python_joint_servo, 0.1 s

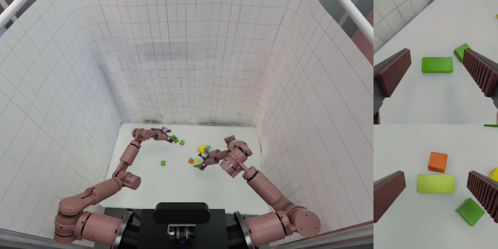R joints -156 -117 86 -81 111 -39 52, 446 -78 45, 20 59 -78, 95 -31 1, 75. L joints -137 -111 83 -51 -14 58 39, 628 88 70, 40 -56 -73, -82 -57 0, 66. Camera -132 -23 1340, 55 1 -83, 0 -100 -1
right.servo_j([-2.724, -2.048, 1.504, -1.418, 1.937, -0.686, 0.905])
right.gripper.move(0.075)
left.servo_j([-2.393, -1.939, 1.443, -0.884, -0.251, 1.017, 0.682])
left.gripper.move(0.066)

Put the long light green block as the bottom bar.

right.servo_j([-2.720, -2.017, 1.551, -1.422, 1.918, -0.646, 0.882])
right.gripper.move(0.073)
left.gripper.move(0.067)
